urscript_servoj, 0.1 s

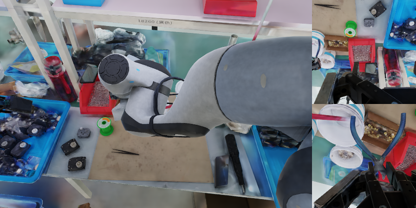R joints 24 15 15 -115 -48 150 57, 564 106 246, 55 4 -84, -28 95 -14, 26. L joints 4 -63 7 -159 1 125 8, 347 361 411, 48 -2 -88, -1 100 -2, 88. Camera 53 -11 811, 63 2 -77, 3 -100 0
servoj([0.4191, 0.2644, 0.2670, -1.9992, -0.8340, 2.6139, 0.9947]) # right
rq_move(180) # right
servoj([0.0697, -1.1026, 0.1270, -2.7781, 0.0183, 2.1883, 0.1392]) # left
rq_move(1) # left

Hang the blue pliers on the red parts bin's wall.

servoj([0.5325, 0.4270, 0.1802, -1.8067, -1.0593, 2.6062, 1.2788]) # right
rq_move(255) # right
